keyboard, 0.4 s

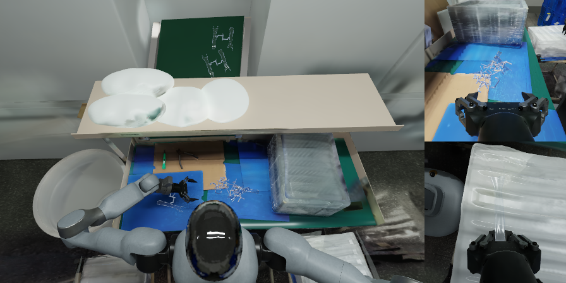R 564 1341 -10, -3 99 10, 97 1 23, 23. L -105 1240 429, 78 61 10, 12 0 -99, 101. Camera 1368, -2 85 52, 100 2 0

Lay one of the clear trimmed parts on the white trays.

R> a1 z21
